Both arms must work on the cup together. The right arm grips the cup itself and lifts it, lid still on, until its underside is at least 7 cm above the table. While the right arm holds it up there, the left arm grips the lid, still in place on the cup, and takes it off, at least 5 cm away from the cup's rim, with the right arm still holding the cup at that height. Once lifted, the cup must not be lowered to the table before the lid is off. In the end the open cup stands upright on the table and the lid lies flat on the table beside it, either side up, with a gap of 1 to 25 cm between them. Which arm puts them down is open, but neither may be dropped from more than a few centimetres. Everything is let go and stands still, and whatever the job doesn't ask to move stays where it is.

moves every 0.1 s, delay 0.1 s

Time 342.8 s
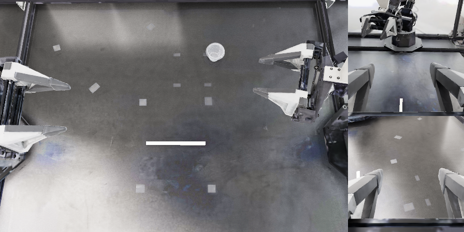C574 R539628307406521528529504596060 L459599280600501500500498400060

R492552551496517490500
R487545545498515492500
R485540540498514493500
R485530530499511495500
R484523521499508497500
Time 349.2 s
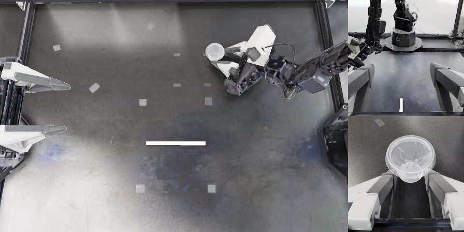C574 R525667338425544549555500584030 L459599280600501500500498400060

R489452463502487503500 L508507502500500502500
R486456451501486503500 L517515503500499505500
R483467439500484502500 L533528506501499510500
R483474436500484501500 L546537507501499513500
R483480436500484501500 L554542508501499514500
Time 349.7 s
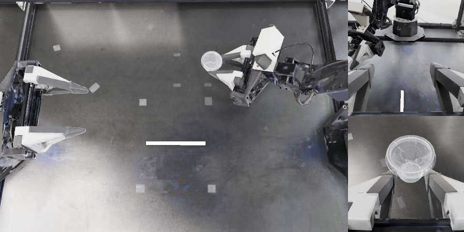C574 R520651320416542534537500593030 L466607281599511501501498400060

R484483436500484501500 L557543508501498514500
R485487440500485501500 L557543507501498514500
R486489444500487501500 L557542506501498514500
R488490455500490502500 L550536505500499513500
R488490463500491502500 L544531503500499511500
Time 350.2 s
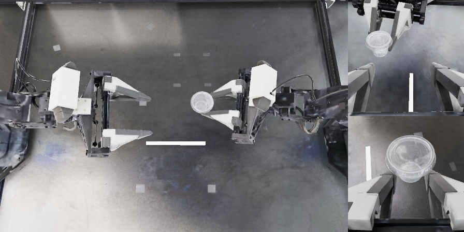C574 R513647294411543514516500599030 L490628284594534503504499400060

R490489477500494503500 L530519502501500507500
R492490485500496503500 L519509501501500504500
R494491492 L510499500
R495491495 L505495499
R496491498 L502493499
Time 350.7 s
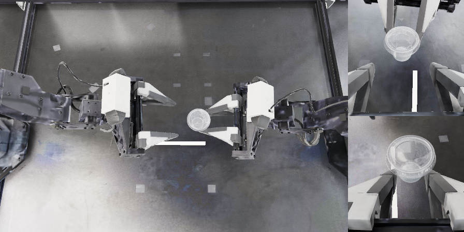C574 R512646287410543508509500600030 L500638285590544504505500400060

R496492498 L501492499
R496492498 L501493499
R496492498 L501492499
R496492498 L501492499
R495492498 L501492499
R495491498 L501492499
R495491498 L501492499
R496492498 L501492499
R496491498 L502492499
R496492498 L502492499
R496492498 L502492499
R496492498 L501493499
R496492498 L501493498
R496492498 L500494499
R495491498 L500495499
R495491498 L500494499
R496492498 L500494499
R496492498 L500494499
R496492498 L500494499
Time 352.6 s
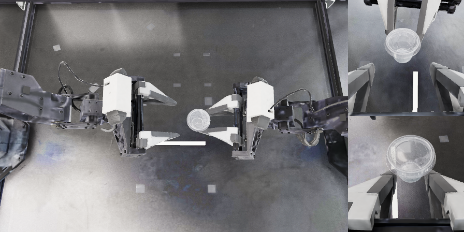C574 R511646286410543508509500600030 L500637285590544504505500400060

R495491498 L500495499
R496492498 L500495499
R496492498 L500495499
R496492498 L506496500
R496492498 L511498499
R496492498 L519502499
R496492498 L524504500
R496492498 L525505500
